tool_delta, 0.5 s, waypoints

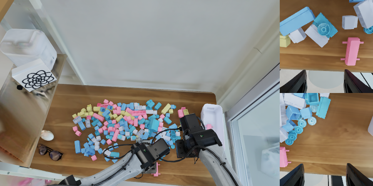R 181 798 150, -1 100 6, 100 1 4, 55. L 2 842 94, 1 100 0, 100 -1 1, 50. Camera 924, -1 88 47, 100 2 0

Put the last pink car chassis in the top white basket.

R437376560499501506502 L531335455500516503499
